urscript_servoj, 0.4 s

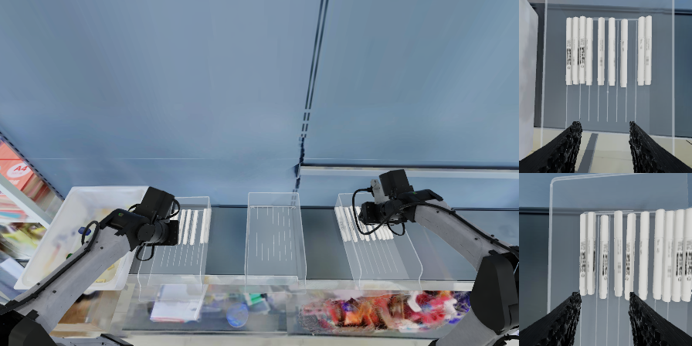R joints 11 101 76 -41 -5 10, 404 -305 117, 38 16 -91, 5 -99 -15, 44. L joints -20 81 66 -52 -10 -21, 313 319 159, 41 3 -91, 5 -100 -1, 44. Camera -67 38 890, 65 1 -76, 1 -100 -1
servoj([0.1978, 1.7645, 1.3293, -0.7212, -0.0831, 0.1803]) # right
rq_move(136) # right
servoj([-0.3426, 1.4066, 1.1437, -0.9111, -0.1678, -0.3663]) # left
rq_move(135) # left

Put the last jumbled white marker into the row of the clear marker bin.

servoj([0.2109, 1.4937, 1.1901, -0.8492, 0.0378, 0.1495]) # right
rq_move(133) # right
rq_move(133) # left
